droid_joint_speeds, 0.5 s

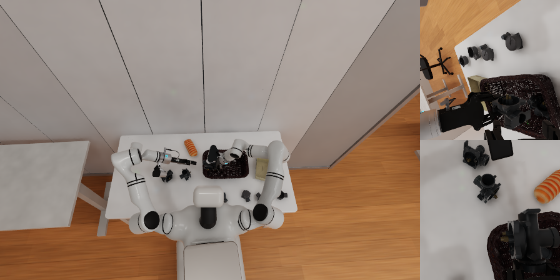R joints 83 66 -166 -91 99 41 -9, 379 -71 186, 19 27 -94, 95 -28 12, 35. L joints -94 -66 50 -73 120 69 76, 367 76 260, 6 -81 -59, 34 57 -75, 61. Camera -190 -2 1444, 51 -3 -86, -5 -100 0

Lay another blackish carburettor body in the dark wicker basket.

[0.03, 0.43, 0.18, 0.96, 0.15, 0.87, -0.86, 1.00, 0.13, 0.09, -0.01, -0.06, -0.02, 0.06, 0.13, 0.00]
